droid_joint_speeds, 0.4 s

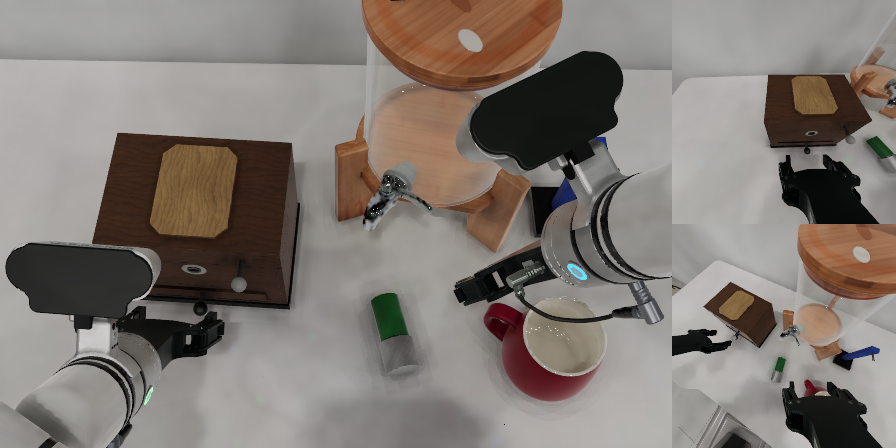R joints 41 100 -98 -114 46 111 28, 345 -142 192, 28 13 -95, 43 -90 0, 62. L joints -5 -118 122 114 0 -78 -32, 349 151 83, 54 -8 -84, -12 -99 2, 62. Camera 111 6 768, 44 -2 -90, -4 -100 0

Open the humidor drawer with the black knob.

[0.02, -0.11, -0.09, 0.00, 0.09, -0.10, 0.10, 0.00, -0.09, 0.07, 0.29, -0.09, 0.19, 0.06, -0.38, 0.00]
